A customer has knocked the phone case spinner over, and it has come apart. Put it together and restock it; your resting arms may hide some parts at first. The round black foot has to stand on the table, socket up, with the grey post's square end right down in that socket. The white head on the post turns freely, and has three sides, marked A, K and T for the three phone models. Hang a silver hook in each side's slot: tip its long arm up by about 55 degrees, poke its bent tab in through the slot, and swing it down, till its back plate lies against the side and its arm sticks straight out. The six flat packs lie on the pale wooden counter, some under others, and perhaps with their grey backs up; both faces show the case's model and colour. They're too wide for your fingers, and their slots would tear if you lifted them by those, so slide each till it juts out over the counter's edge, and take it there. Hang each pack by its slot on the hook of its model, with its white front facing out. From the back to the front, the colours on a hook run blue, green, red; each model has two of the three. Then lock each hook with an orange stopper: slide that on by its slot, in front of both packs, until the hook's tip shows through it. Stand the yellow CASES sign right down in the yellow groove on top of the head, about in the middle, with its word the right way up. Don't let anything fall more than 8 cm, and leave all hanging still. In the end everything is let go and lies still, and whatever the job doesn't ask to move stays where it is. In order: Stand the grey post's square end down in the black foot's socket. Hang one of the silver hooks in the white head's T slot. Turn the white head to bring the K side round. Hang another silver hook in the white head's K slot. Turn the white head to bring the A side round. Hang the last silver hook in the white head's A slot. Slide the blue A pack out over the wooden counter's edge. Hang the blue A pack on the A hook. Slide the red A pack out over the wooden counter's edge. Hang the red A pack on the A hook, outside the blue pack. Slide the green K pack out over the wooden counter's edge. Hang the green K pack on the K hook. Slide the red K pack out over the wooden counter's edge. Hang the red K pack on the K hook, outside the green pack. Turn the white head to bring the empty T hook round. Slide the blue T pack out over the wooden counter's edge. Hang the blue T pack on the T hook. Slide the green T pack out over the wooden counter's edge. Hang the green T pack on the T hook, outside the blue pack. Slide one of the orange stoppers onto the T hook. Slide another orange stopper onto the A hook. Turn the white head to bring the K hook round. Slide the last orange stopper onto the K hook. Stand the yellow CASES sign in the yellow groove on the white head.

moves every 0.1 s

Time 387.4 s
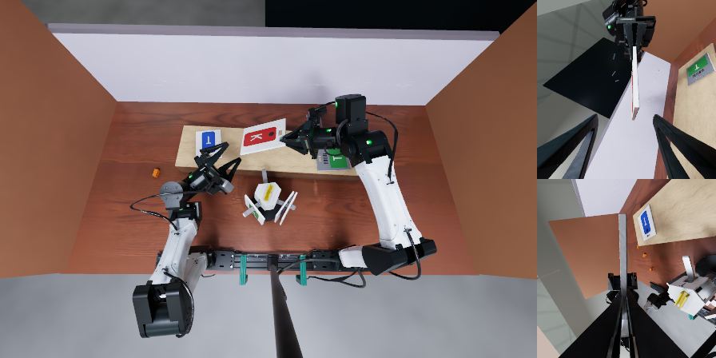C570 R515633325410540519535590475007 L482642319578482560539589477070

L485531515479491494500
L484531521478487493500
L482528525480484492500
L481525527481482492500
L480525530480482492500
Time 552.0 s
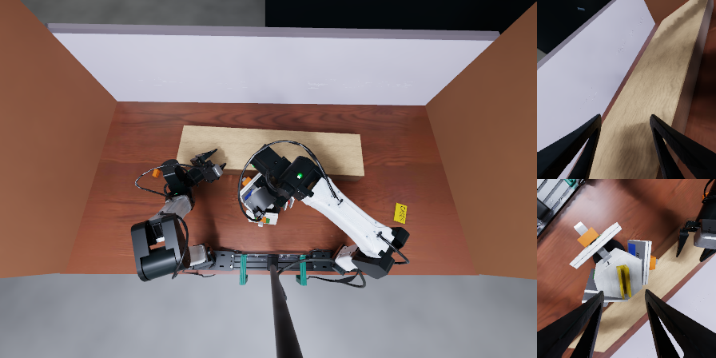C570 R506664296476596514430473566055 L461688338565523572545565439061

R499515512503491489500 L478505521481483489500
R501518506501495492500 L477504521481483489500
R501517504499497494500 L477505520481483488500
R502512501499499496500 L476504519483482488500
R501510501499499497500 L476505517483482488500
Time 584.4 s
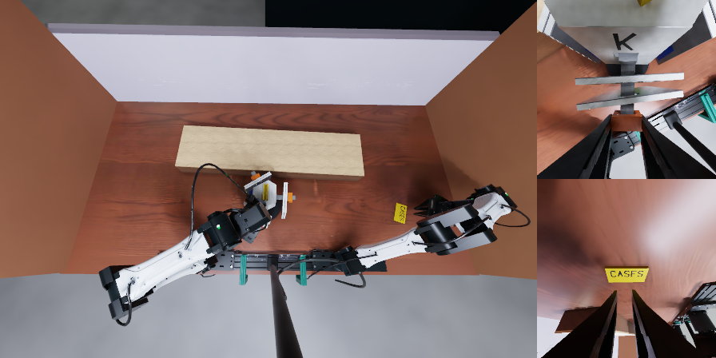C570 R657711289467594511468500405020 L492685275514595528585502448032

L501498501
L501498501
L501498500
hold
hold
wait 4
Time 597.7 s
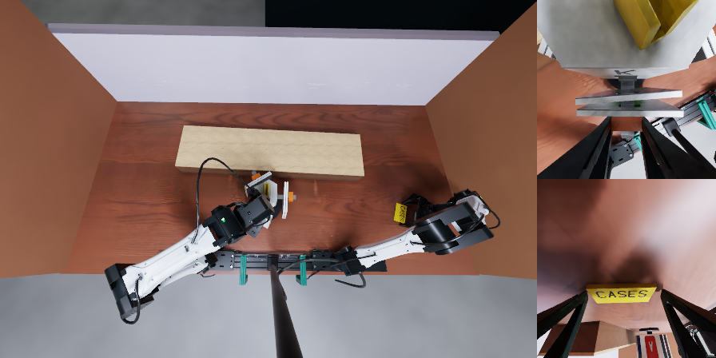C570 R651724289467594511467499406098 L495685279516594529585501447032

R501502501 L500500500500500500519
R501502501 L500500500500500500519
R500503501 L500500499500500500513
R500503501
R499503501
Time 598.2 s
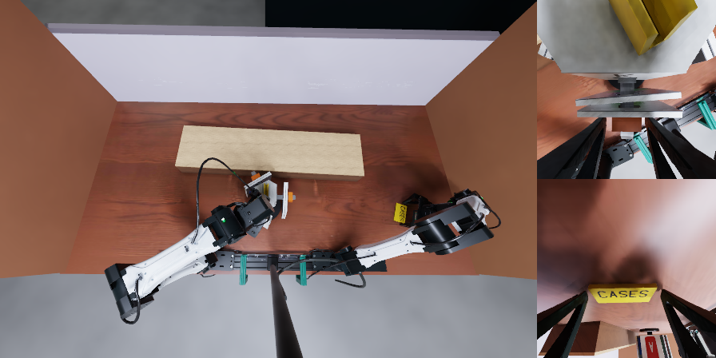C570 R652723289468594511467500406098 L495685279516594529585501447049

R499503500
R499503500
R499503500
R499503500
R499503500
R499503500
R499503500
R499502500
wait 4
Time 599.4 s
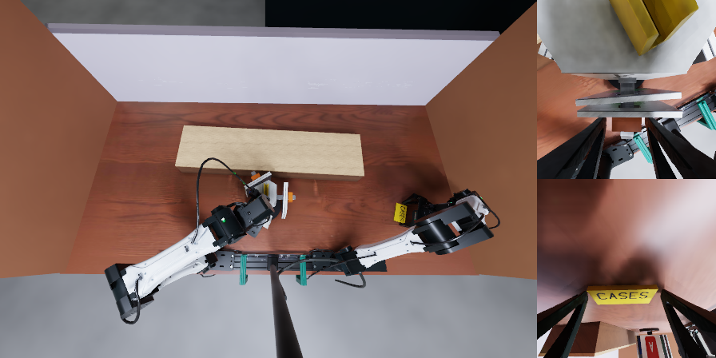C570 R652724289467594511467499406098 L495685279516595529585501448049

R500500500500500500467 L499494499
R500500500499500500467 L498489497
R500500500499500500485 L497480499502499498500
R500500500500500500486 L499471501504499495500
R500501499500500500486 L492467509509496492500
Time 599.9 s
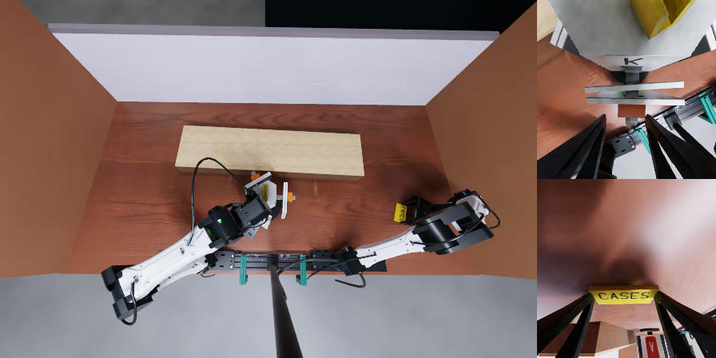C570 R652724289467594511467499406079 L492682277514595528586503449049

R500500499499500500486 L483468516512493490500
R499494500 L474473523515490489500
R500489500 L469479527516490490500
R501488499 L477489521513494494500
R497478500500500501490 L479499522511495494500
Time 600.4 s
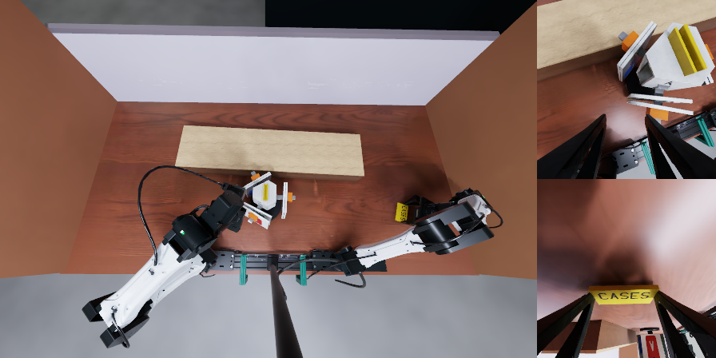C570 R652722289467594511467499406079 L481673286521585548593497464049

R494468501501499501490 L480503527511493491500
R497471503 L485504519507496493500
R494470511505496496490 L486504518508499493500
R489466518507493495490 L485504523510498491500
R488466519507492495490 L486505519508499493500
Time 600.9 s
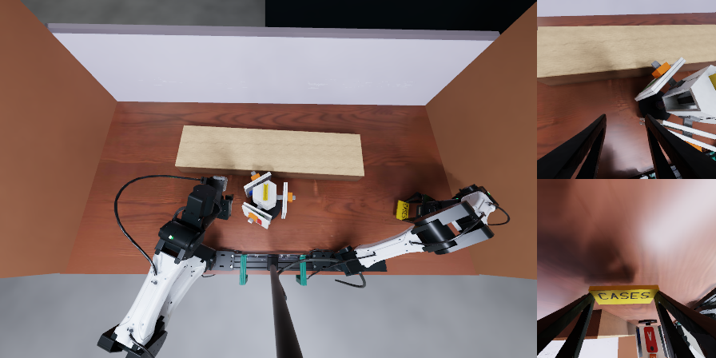C570 R649716291465593511469499405079 L470675297521574564597491480049

R485469524510488494490 L486503516510501495500
R485475525510486494490 L485500516512501495500
R484478526510486493490 L483501515512500496500
R487482518508489495490 L493500509508503498500
R487484513507490496490 L495498506507504499500
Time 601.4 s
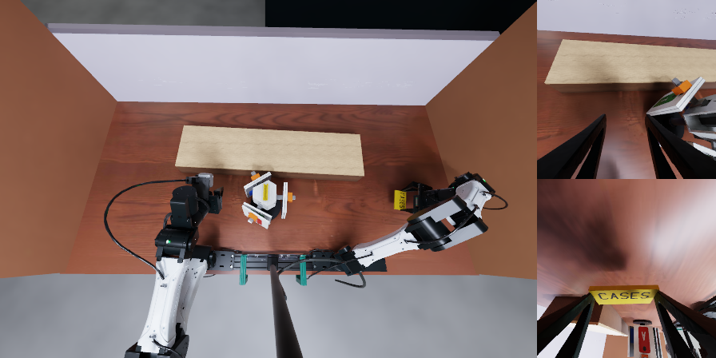C570 R645710301468593515482510402079 L462676303519564575598488486049

R486486510506491497490 L494498506507504500500
R485486510506491496490 L492497506508502500500
R485486510506492497490 L495497505507503500500
R487487508505493497490 L497497505506503500500
R488488506505493497490 L497497505506503500500
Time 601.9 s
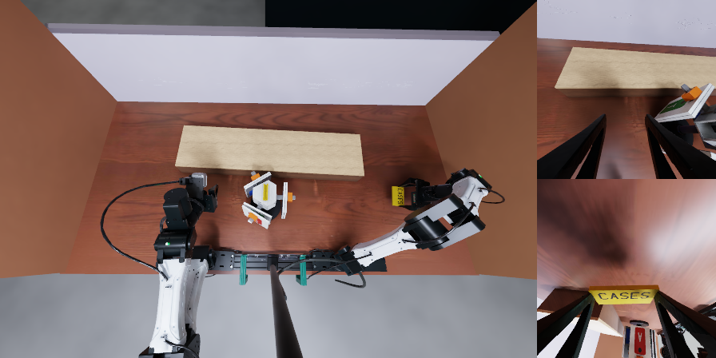C570 R643709305469593517490515402079 L457676305516558580599489488049

R488489505504493497490 L497497504506503500500
R488488505504494498490 L497497504506503501500
R488488505504494498490 L498497504505503501500
R490489504504495498490 L501497503504504501500
R491489502503496498490 L503497502503504500500
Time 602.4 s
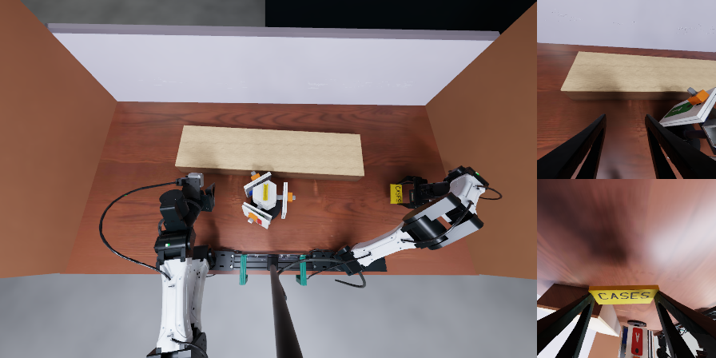C570 R641708307469593518494517402079 L454676306515555582599490489049

R492489500503497498490 L504497502503504500500
R492490499502497498490 L504497502503504500500
R492490499502497498490 L503497502503503500500
R493490499502497498490 L503496502502503500500
R493490499502497498490 L503496502502503500500
R493490499502497498490 L503496502502503500500
R493490499502498498490 L503496502502503500500
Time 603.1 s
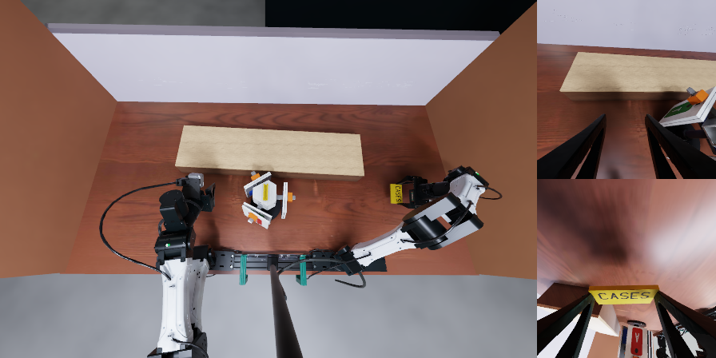C570 R641708307469593519495518402079 L454676306515554583599490489049

R493490499502498498490 L503496502502503500500
R494492500502498499490 L503496502502503500500
R495495500 L503496502502503501500
R495496500 L502497501
R495496500 L501498501
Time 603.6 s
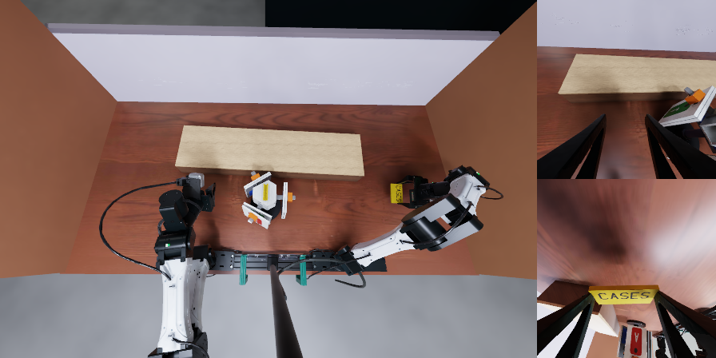C570 R641706307470593520495519402079 L455675306517553583599490486049

R495496500 L501498501
R495496499
R495496499
R495496499 L501498501
R496496499
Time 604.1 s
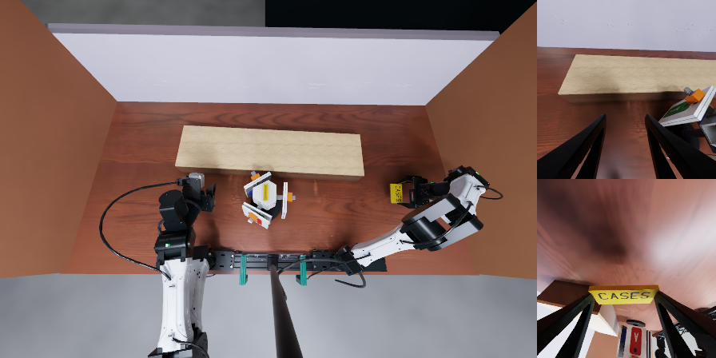C570 R640707307470593520496519402079 L455675306517553583599490486049

R496496499
R497496500
R497498500
R497498500
R497498499
R498498499
R489494510504493498490 L484498503506496502500
R480489521508487496490 L469497505513493504500
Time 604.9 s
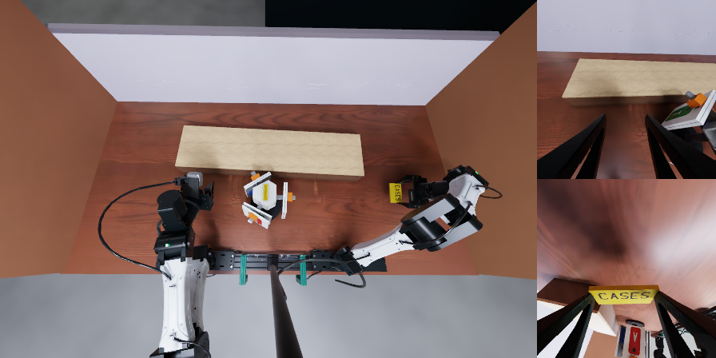C570 R639706308470593520500521402079 L452673308513548587599492489049

R480489521508487496490 L472502502511494504500
R477487523509485495490 L479507497508497504500
R476488523510484495490 L482505497508499505500
R480490517508487497490 L487504497506499504500
R476489518509486497490 L497505498502502502500
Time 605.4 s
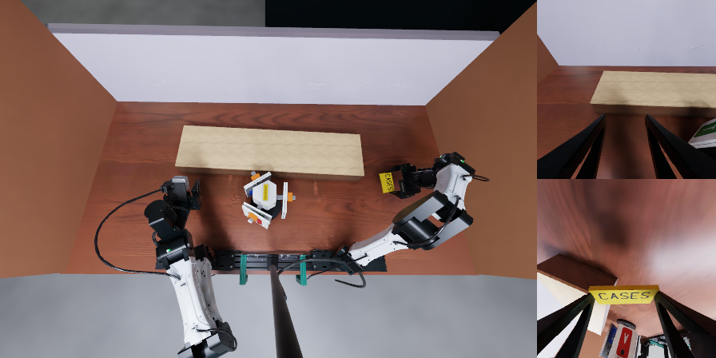C570 R630701318472593525520532407079 L441673309502537593600500498049

R474488520511484496490 L503505498500503500500
R477490516509487497490 L503505498
R474487517510485497490 L502505499
R472487518511484496490 L502505499
R476490514509487497490 L501505499
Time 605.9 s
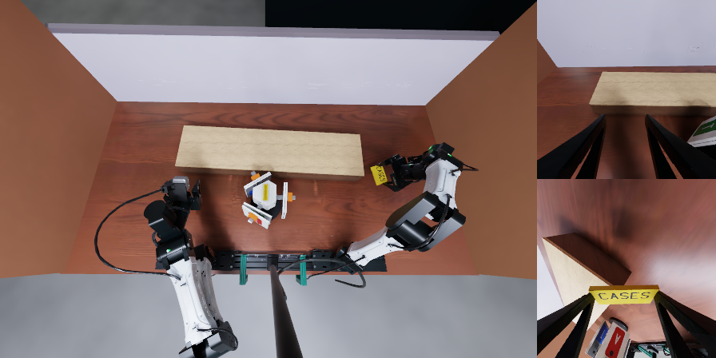C570 R620697326471590532540541418079 L441673308504536593600500496049

R472488514509485498490 L501505499
R470487515510484497490 L501505499
R475490513509487497490 L501505499
R471488512510485497490 L501505499
R469487512511484497490 L501505499
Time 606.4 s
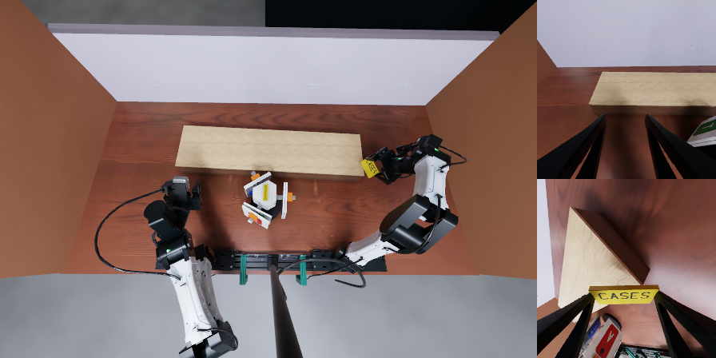C570 R609693332469588537556548433079 L441673308504536593600500496049

R474490509509487498490 L501505499
R470488509510485498490 L501503499
R467487509511484498490
R472489507509486499490
R469487507510485499490
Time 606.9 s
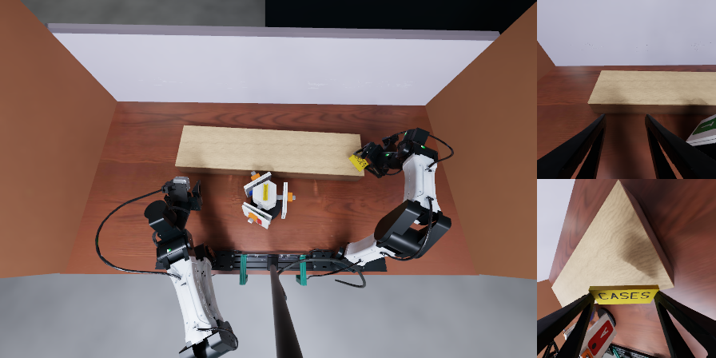C570 R597689336464584541569553452079 L441674308504537593600500496049

R467487507511484498490
R471490505509486498490
R468488503510485499490
R467487503511484498490
R471489502509487499490
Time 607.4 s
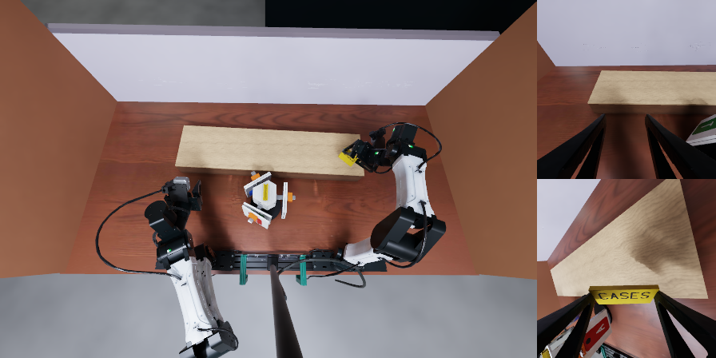C570 R585684338459579544579556474079 L442674308504537593600500495049

R468487501510485499490
R466487499511484499490
R471490499509486499490
R469488497510485500490
R466488497512484499490
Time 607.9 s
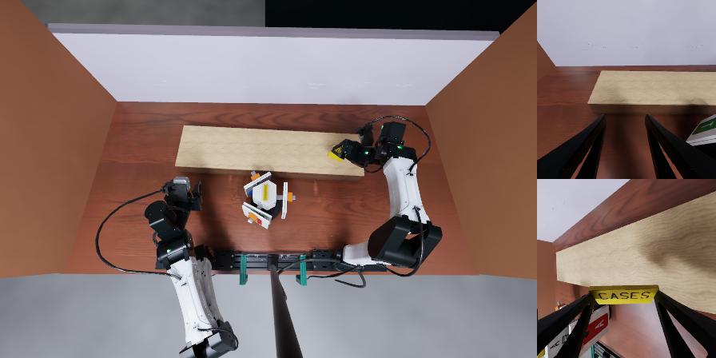C570 R573679339452574546583556497079 L442674308504537593600500495049

R471490496510487500490
R468488494510485500490
R466487493511484500490
R471490494509486500490
R470489492510485500490
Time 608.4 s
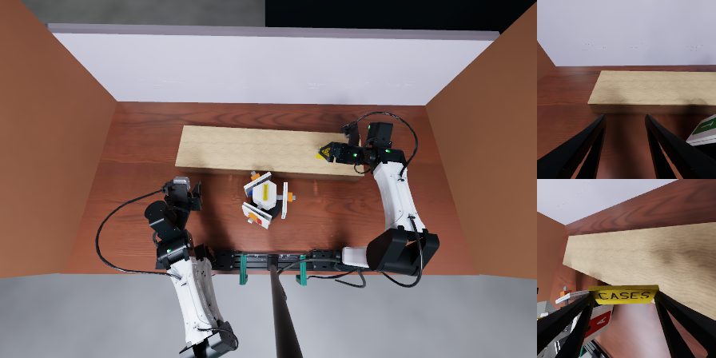C570 R560674337444569546582553521079 L442674308504537593600500495049

R467488490512484500490
R472491491509487500490
R470488488510486501490
R468488487512484501490
R473491488509486501490
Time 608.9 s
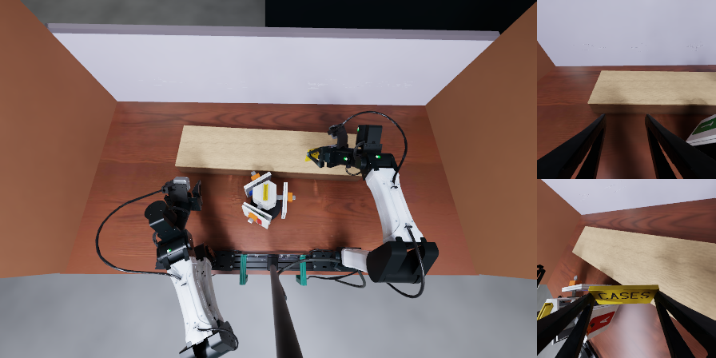C570 R548670334435562544576548543079 L442674308504537593600500495049

R472489485510485501490
R470489484511484501490
R474491486509487501490
R473489483510486501490
R471489481512484502490
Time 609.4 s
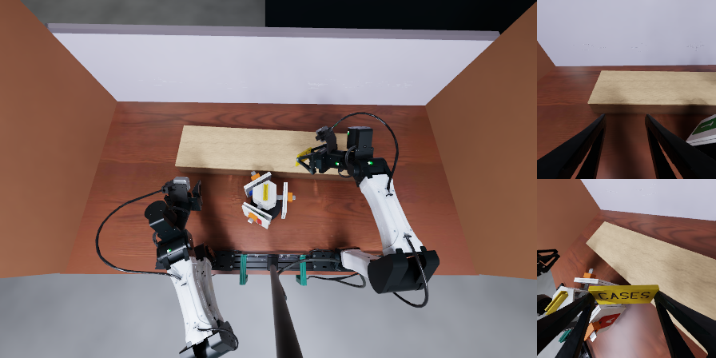C570 R537665328428556540566541563079 L442674308504537593600500495049

R475492483509487502490
R475491480510486502490
R473490478511484502490
R478492481509487502490
R477490479510486502490
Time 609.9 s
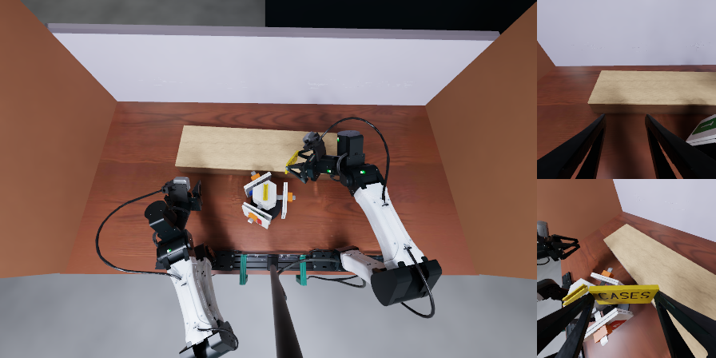C570 R526660321420549533552531580079 L442674308504537593600500495049

R475491475511484502490
R479493479509487502490
R479492477510486503490
R478491473511485503490
R482494477509487502490
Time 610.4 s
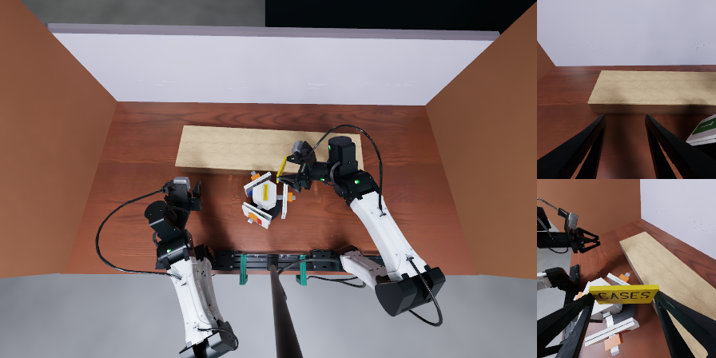C570 R517656311413543524535519592079 L442674308504537593600500495049

R482492475510486503490
R480492472512485504490
R484495476509487503490
R486494476508488503490
R487495478508488503490
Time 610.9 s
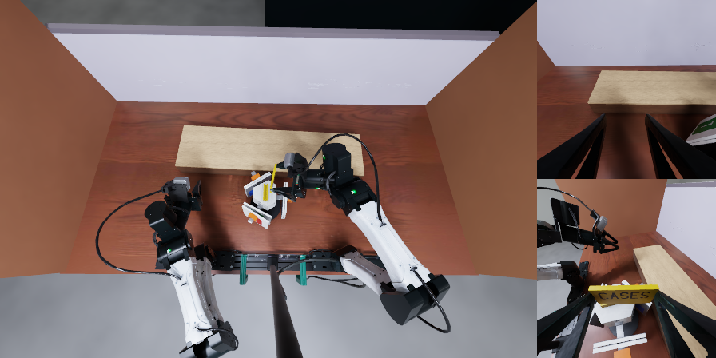C570 R510652302408536515518506598079 L442674308504537593600500495049

R487496477507488503490
R490499481506490502490
R492502484505491502490
R494508492503494501490
R497512497501496500490
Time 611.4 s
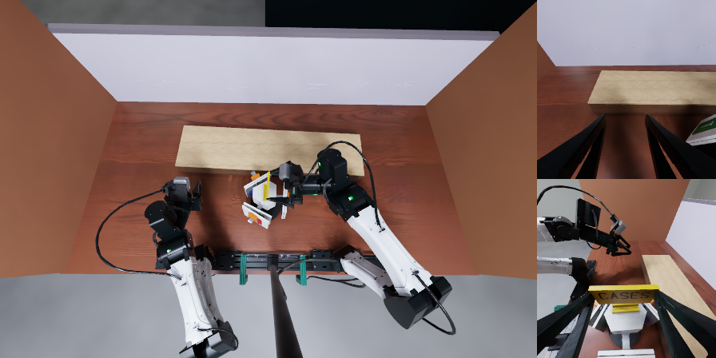C570 R507651296406532507507498600079 L442674308504537593600500495049

R499514501
R499512501
R499513503497499500490
R499514504497499499490
R499515505496500499490
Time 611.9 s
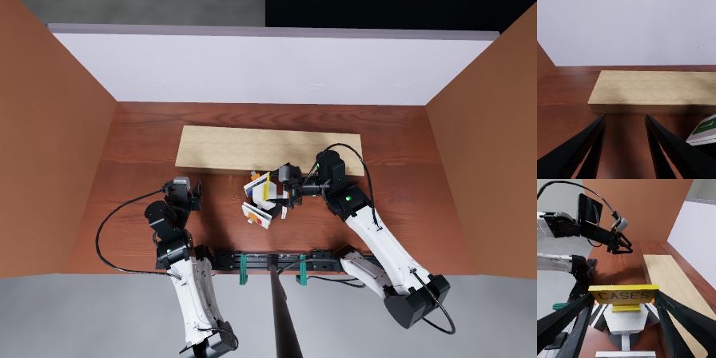C570 R506653295405532506505497600079 L442674308504537593600500495049

R499513505497500499490
R500511504497500499490
R500509504497500499490
R500509503497500499490
R500509503497500499490
R500509503497500499490
R500509504497500499490
R500509503497500499490
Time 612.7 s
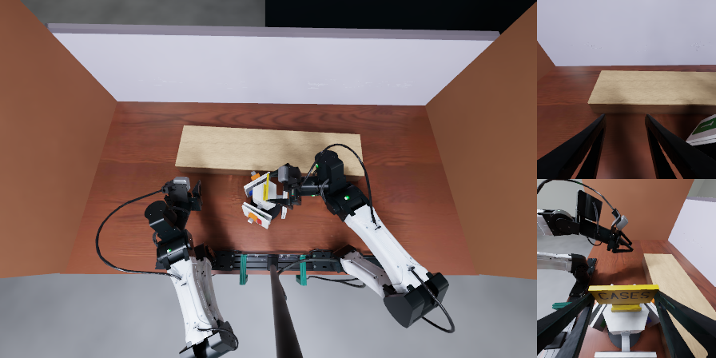C570 R506655296406532505505498600079 L442674308504537593600500495049

R499507502
R499505502
R500505502
R500505503
R500505503
R500505503
R500505502
R499505502
R500504502
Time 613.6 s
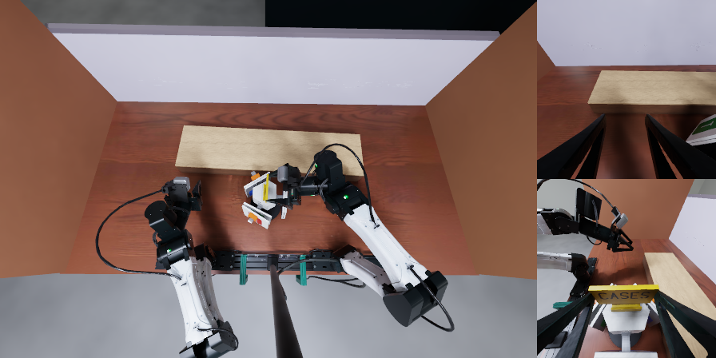C570 R506656296406533505505499600079 L442674308504537593600500495049

R500503502
R500503501
R500503502
R500503502
R500503501
R500503501
R500503501
R500503502
R499506503
R498509504498499500490
R499508504
R499509503
R500508503499499499490
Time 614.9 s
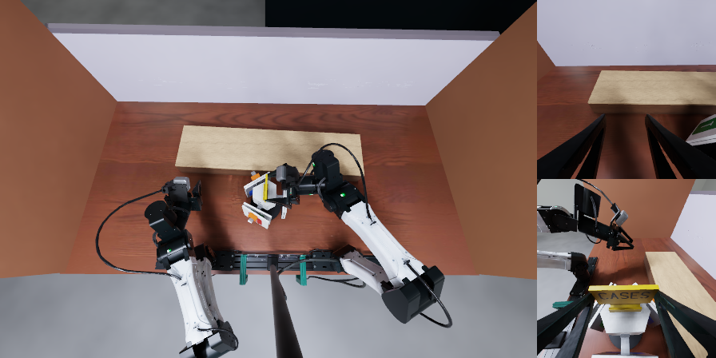C570 R505658297406533503504500600079 L442674308504537593600500495049

R501508503
R501508504499499498490
R501506503
R501503502
R502499501
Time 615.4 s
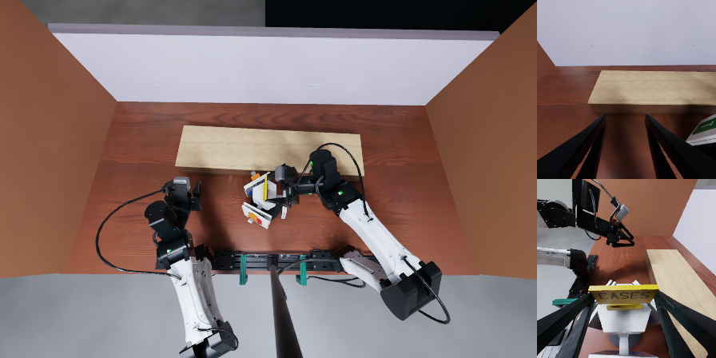C570 R505660297406535502502501600079 L442674308504537593600500495049

R503497500
R502496500
R502495501
R502495501
R502494501
R502495501
R502494501
R501494501
R501494501
R501494501
R501494501
R502494501
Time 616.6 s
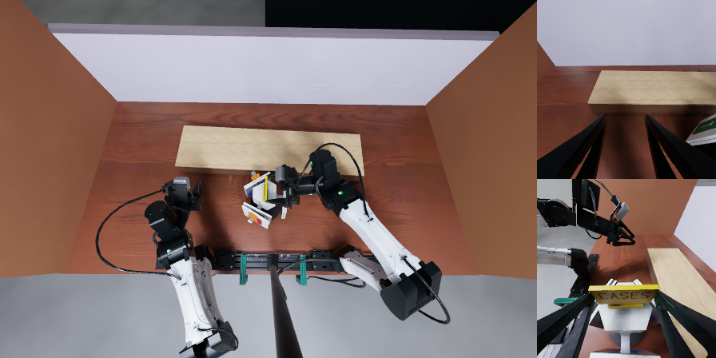C570 R506661297406535501502502600079 L442674308504537593600500495049

R501494501
R501494501
R501494501
R501494501
R501494501
R500494501
R500494501
R500494501
R500494501
R500494501
R500494501
R500494501
R500495500
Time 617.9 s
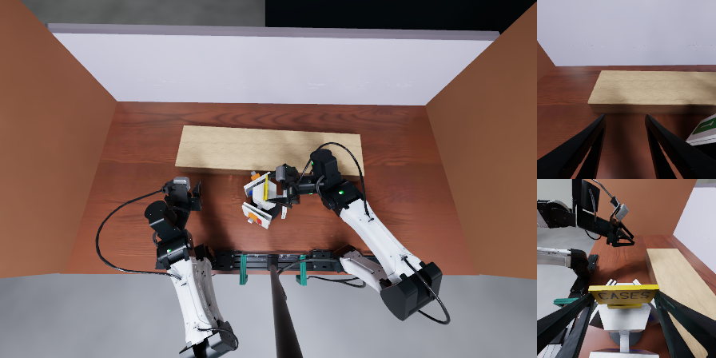C570 R506660297406535502502501600079 L442674308504537593600500495049

R500497500
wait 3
R500502500
R499503500499499500490
R499505500
R498506500498498500490
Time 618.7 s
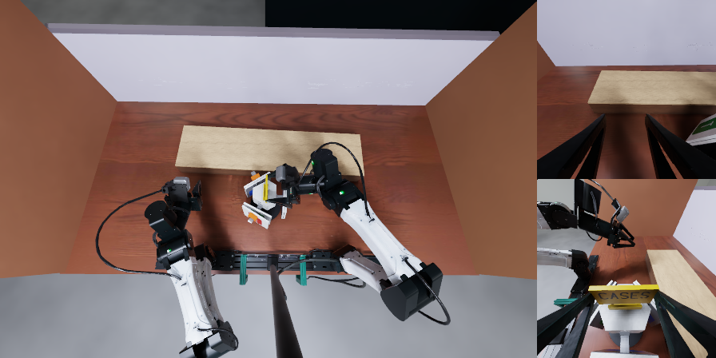C570 R506659297406534501502501600079 L442674308504537593600500495049

R498506501
R499507501
R499507502
R499506502
R499506502
R499507502
R499507502
R499507502
R499507502
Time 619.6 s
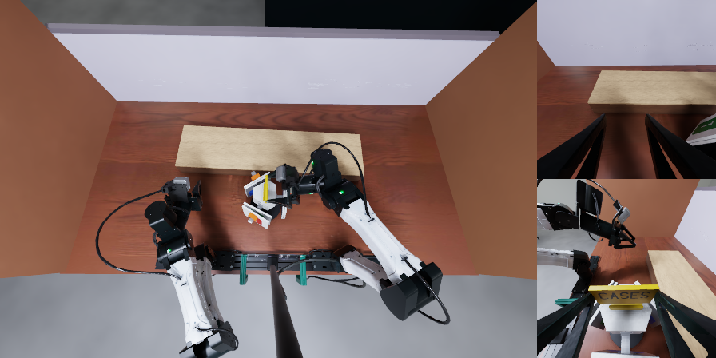C570 R506659296406534500501502600079 L442674308504537593600500495049

R499507502
R499506502
R499504501
R500502500
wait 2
R499503500
R499504500
R499507500
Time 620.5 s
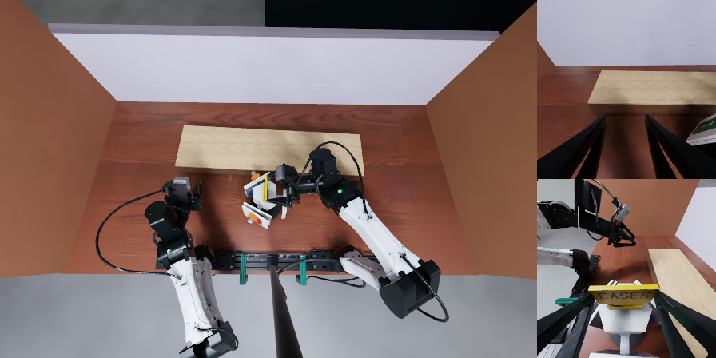C570 R505660297406534500501502600079 L442674308504537593600500495049

R500509500500501499490
R499511499501502499490
R499512497502503499490
R501515497501503499490
R502515496499504498490
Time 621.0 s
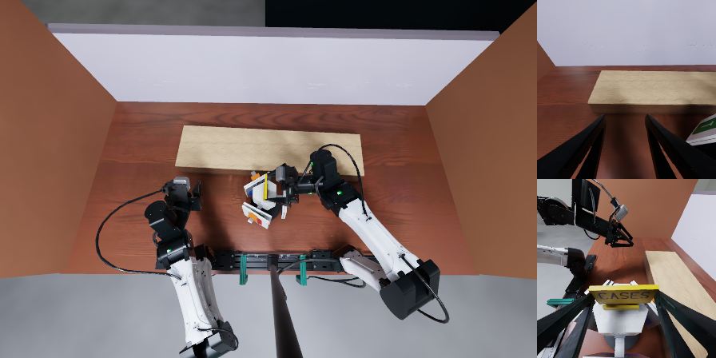C570 R505662298406533503502497600079 L442674308504537593600500495049

R501512496498503498490
R501510496498502498490
R501511497497501498490
R502513498496501498490
R503514498496501498490
R502514497496501498490
R501514496496500498490
R501513496496500498490
R501513496496500498490
R501513496496500498490
R501513496496500498490
R501513496496500498490
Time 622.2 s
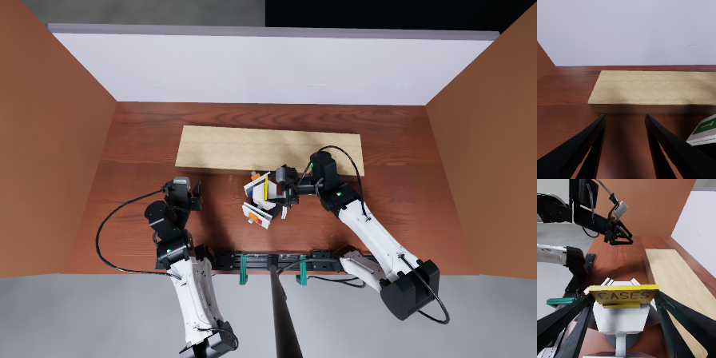C570 R506663298406534503503499600079 L442674308504537593600500495049

R501511497497500498490
R500507498
R500505499
R500505499
R500505499
R501505500
R501505500
R500505500
R500505499
R500505500
R500505500
R500505500
R500505500
R501505500
R501505500
R501505500
R500505500
R500505500
R502502500499501499520
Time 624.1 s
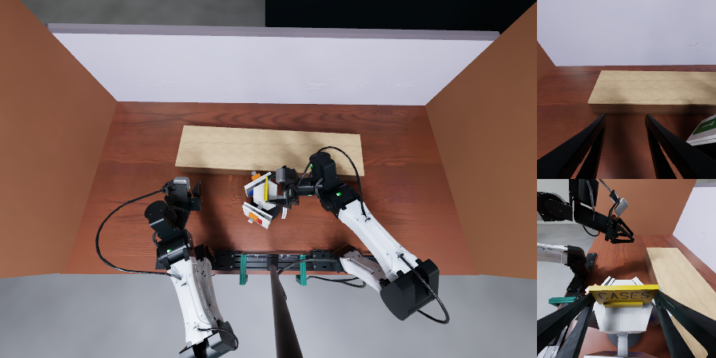C570 R506664297406534502503500600082 L442674308504537593600500495049

R503500501499501499520
R502499501500501499514
R501496502
R501495502
R501495503
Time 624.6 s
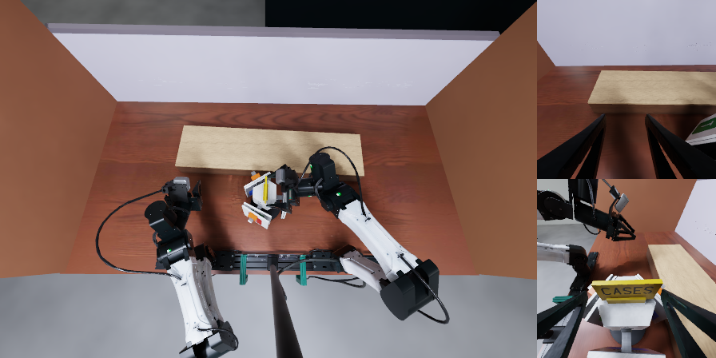C570 R506666296407536501503503600098 L442674308504537593600500495049

R500495503
R500495503
R500495503
R501495503
R501495503
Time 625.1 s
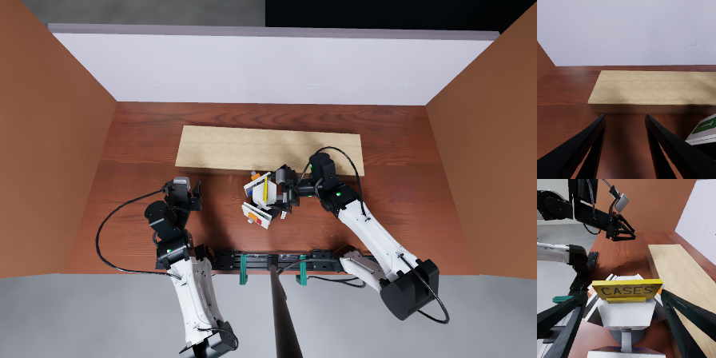C570 R506666296407536501503503600098 L442674308504537593600500495049

R500495503
R500495503
R501495503
R501495503
R500495503
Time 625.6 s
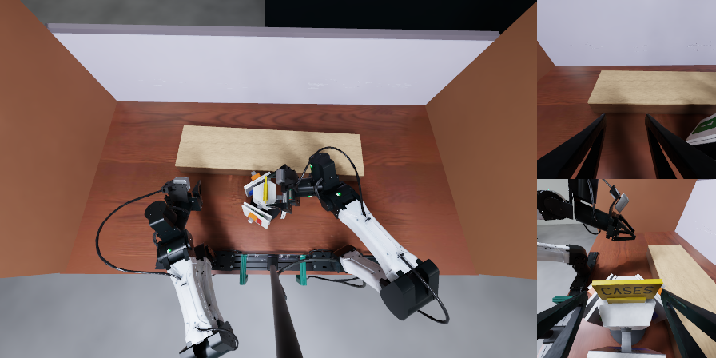C570 R506666296407536501503503600098 L442674308504537593600500495049

R500495503
R501495503
R500495503
R500495503
R500495503
R500495503
R501495503
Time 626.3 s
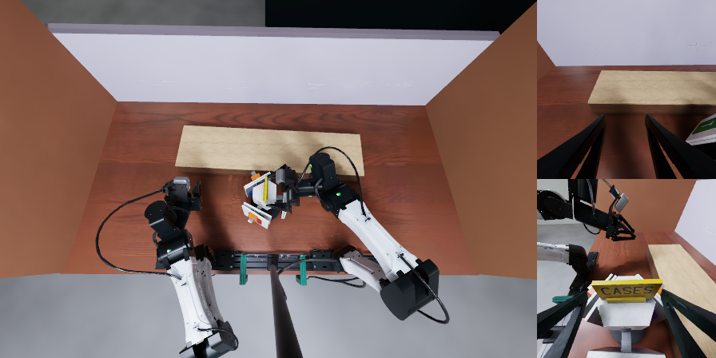C570 R506666296407536501503503600098 L442674308504537593600500495049

R500495503
R500495502
R500495502
R500495502
R500495502
R500494502
R506494502
R511492501
R518491501
R521486499503500502500
